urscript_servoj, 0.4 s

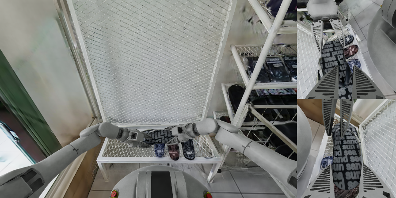R joints -48 -39 -38 -86 -20 3 44, 452 -57 172, 43 58 -69, 82 8 57, 86. L joints 52 41 34 -84 18 -15 -48, 402 56 169, 33 -66 -68, -82 16 -55, 40. Base. Camera -127 24 814, 86 5 -51, 4 -100 -4
servoj([-0.8424, -0.6745, -0.6671, -1.4954, -0.3557, 0.0456, 0.7654]) # right
rq_move(73) # right
servoj([0.9074, 0.7102, 0.5987, -1.4719, 0.3174, -0.2559, -0.8332]) # left
rq_move(170) # left
set_base([0.000, 0.000, 0.0000])

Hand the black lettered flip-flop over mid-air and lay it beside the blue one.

servoj([-0.8522, -0.6845, -0.6614, -1.5194, -0.3528, 0.0333, 0.7712]) # right
rq_move(160) # right
servoj([0.9052, 0.7094, 0.6001, -1.4688, 0.3174, -0.2588, -0.8353]) # left
rq_move(168) # left
set_base([0.000, 0.000, -0.0001])
